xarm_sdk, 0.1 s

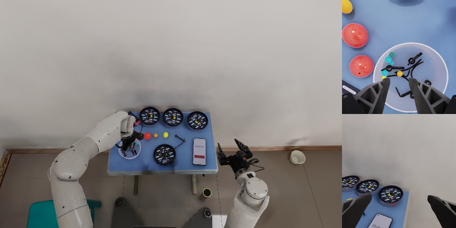R 453 -302 245, 93 27 -27, 28 -96 1, 82. L 518 176 64, 0 -1 -100, -99 16 0, 29. Camera 59 -31 1197, 50 -1 -87, 2 -100 2
right.set_servo_cartesian([453.2, -302.2, 245.2, 177.9, -74.3, 18.2])
right.set_gripper_position(850)
left.set_servo_cartesian([517.6, 176.0, 64.0, -179.8, -0.6, -99.4])
left.set_gripper_position(295)

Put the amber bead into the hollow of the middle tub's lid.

left.set_servo_cartesian([518.2, 177.0, 55.5, -179.8, -0.1, -99.8])
left.set_gripper_position(156)
